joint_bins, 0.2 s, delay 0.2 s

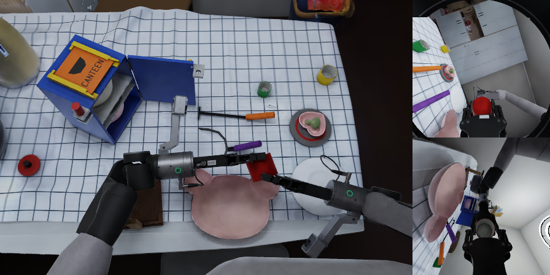R joints 23 61 -77 -93 -74 -8 -52, 306 -60 143, 28 96 6, -31 3 95, 58. L joints -7 24 28 -84 -69 50 -48, 348 -41 156, 7 -100 5, -31 3 95, 58. Camera 116 73 856, 37 -1 -93, -1 -100 0

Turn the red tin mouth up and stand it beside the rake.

128 129 128 128 128 128 128 187 128 128 128 128 128 128 128 255
